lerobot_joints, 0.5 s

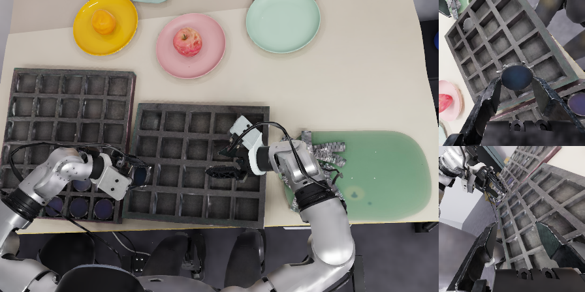R joints -66 -67 55 13 83 45 57, 282 -78 127, 2 92 -38, 71 -29 -65, 64. L joints -81 78 -79 -6 -25 -12 -61, 259 106 97, -2 -53 -85, -80 51 -30, 47. Camera 147 -203 867, 22 16 -96, 2 -99 -16
{"right_j1.pos": -66.4, "right_j2.pos": -67.0, "right_j3.pos": 55.2, "right_j4.pos": 12.5, "right_j5.pos": 83.5, "right_j6.pos": 45.4, "right_j7.pos": 57.3, "right_grip.pos": 78, "left_j1.pos": -81.5, "left_j2.pos": 78.2, "left_j3.pos": -78.9, "left_j4.pos": -6.1, "left_j5.pos": -25.3, "left_j6.pos": -12.3, "left_j7.pos": -60.8, "left_grip.pos": 58}

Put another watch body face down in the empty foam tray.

{"right_j1.pos": -60.8, "right_j2.pos": -65.0, "right_j3.pos": 52.7, "right_j4.pos": 12.2, "right_j5.pos": 88.4, "right_j6.pos": 39.5, "right_j7.pos": 59.7, "right_grip.pos": 80, "left_j1.pos": -72.6, "left_j2.pos": 72.1, "left_j3.pos": -74.1, "left_j4.pos": 4.2, "left_j5.pos": -34.4, "left_j6.pos": -32.3, "left_j7.pos": -50.5, "left_grip.pos": 46}
